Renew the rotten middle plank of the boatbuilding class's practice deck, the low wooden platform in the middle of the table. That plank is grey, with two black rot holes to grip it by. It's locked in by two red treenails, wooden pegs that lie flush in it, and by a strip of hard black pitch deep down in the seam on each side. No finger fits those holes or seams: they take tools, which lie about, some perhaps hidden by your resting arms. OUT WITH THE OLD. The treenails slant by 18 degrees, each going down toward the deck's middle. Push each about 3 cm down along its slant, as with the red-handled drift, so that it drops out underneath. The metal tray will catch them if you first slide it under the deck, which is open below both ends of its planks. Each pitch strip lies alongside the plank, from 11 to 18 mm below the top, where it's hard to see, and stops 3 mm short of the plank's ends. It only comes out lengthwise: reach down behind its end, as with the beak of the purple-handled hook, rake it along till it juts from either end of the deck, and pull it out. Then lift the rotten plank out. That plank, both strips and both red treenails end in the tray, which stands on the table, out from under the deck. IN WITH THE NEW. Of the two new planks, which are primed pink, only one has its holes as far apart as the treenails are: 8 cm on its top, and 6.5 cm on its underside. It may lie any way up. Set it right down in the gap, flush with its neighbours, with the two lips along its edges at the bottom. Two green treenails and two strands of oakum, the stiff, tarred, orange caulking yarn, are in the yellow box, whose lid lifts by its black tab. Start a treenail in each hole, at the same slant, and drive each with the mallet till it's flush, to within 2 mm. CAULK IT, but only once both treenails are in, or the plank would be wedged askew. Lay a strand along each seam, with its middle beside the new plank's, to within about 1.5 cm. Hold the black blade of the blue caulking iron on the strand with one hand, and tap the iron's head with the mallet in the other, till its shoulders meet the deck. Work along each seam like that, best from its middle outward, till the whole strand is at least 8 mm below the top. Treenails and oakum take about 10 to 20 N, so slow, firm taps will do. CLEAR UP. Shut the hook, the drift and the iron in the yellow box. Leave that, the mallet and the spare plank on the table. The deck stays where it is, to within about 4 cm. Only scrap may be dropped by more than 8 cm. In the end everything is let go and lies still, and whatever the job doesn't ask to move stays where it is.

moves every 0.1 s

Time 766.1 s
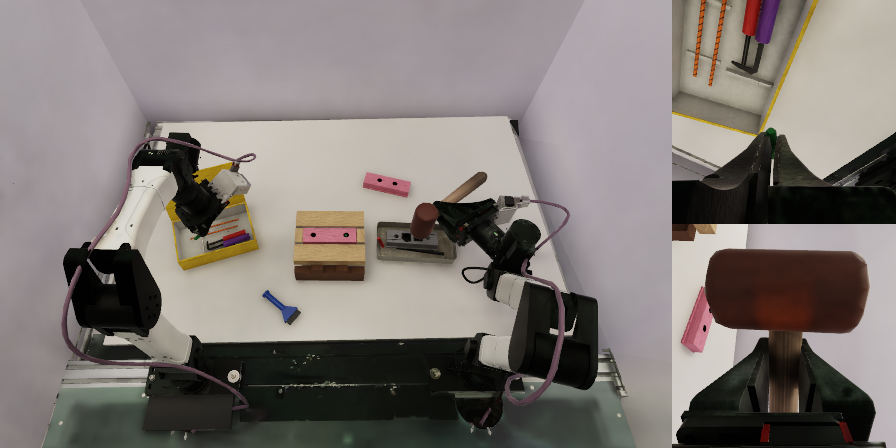C559 R559691376445505583494400502025 L429700365517596520566504425007

R519518481492500502490 L555436523532466482494
R513518483492499502490 L554440526533465480494
R505518486492498503490 L551449527533464480494
R500518489492498503490 L548457527533462480494
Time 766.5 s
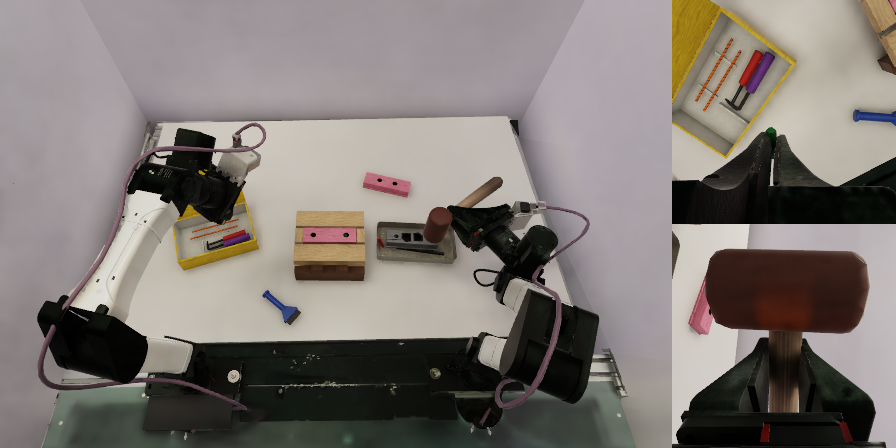C559 R565691373447506584493400502025 L446683366523583551583510445007

R495518491492497503490 L545470527533461480494
R494518492493497503490 L543475529535460479494
R495517493493498503490 L540485530537458477494
R496516494493499503490 L538489530540457476494
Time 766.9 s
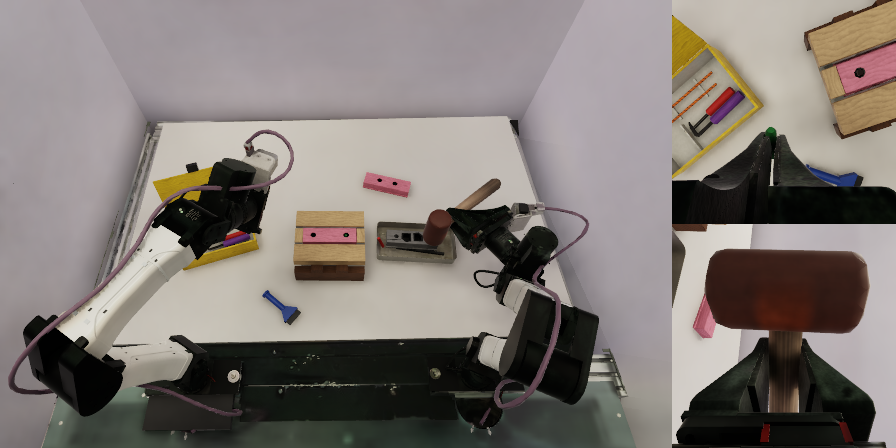C559 R565692372445507583493400504025 L462684365518566573595508469007

R497515495494499503490 L536499529542456474494
R498511497495499502490 L534504526543456472494
R499506499497499502490 L531506524543457470494
R500504501 L529507522542458469494
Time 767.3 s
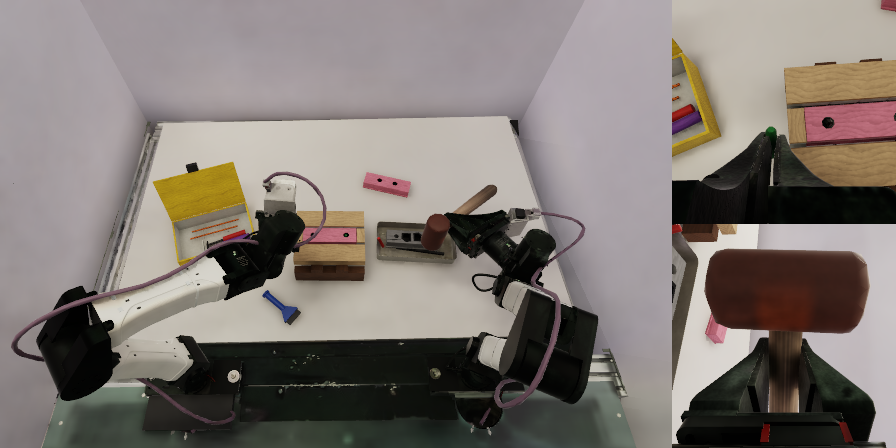C559 R564695371444509582495400508025 L474696367502541591600502497007

R500503501 L525503519539461470494
L522500514537465470494
L514496511530472474494
R500497500 L508497508524477477494
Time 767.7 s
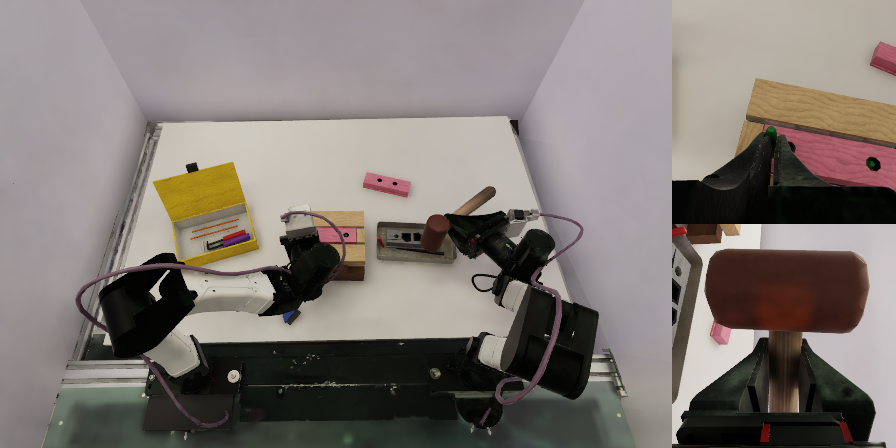C559 R564696371444510582496401510025 L483705369486518597598487517007

R500497500 L502496506518483481494
R500498500 L500499505513486485494
R500498500 L498498502510490489494
R500498500 L496496501507491491494
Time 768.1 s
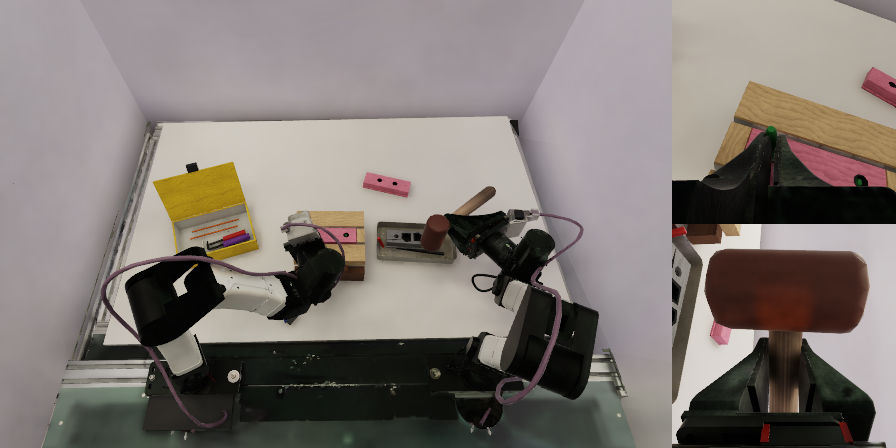C559 R564696371444510582496401509025 L485706371480512597595477522007

R500498500 L496495500506492493494
R500498500 L495495500505493494494
L496496500505493495494
L496496500505494496494
